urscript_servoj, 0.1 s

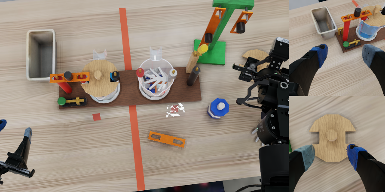R joints 14 26 3 58 28 -12 -36, 351 -361 66, 56 -30 -77, -47 -88 1, 44. L joints 36 -86 22 102 -65 0 -32, 260 240 190, 82 -41 -40, -44 -90 0, 49. Camera 132 -15 817, 24 -4 -97, -15 -99 0
servoj([0.2484, 0.4495, 0.0520, 1.0209, 0.4899, -0.2129, -0.6225]) # right
rq_move(135) # right
servoj([0.6203, -1.4963, 0.3820, 1.7881, -1.1351, -0.0044, -0.5518]) # left
rq_move(119) # left

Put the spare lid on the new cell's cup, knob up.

servoj([0.2508, 0.4472, 0.0514, 1.0195, 0.4902, -0.2080, -0.6150]) # right
rq_move(140) # right
servoj([0.6230, -1.4993, 0.3825, 1.7888, -1.1359, -0.0095, -0.5543]) # left
rq_move(118) # left
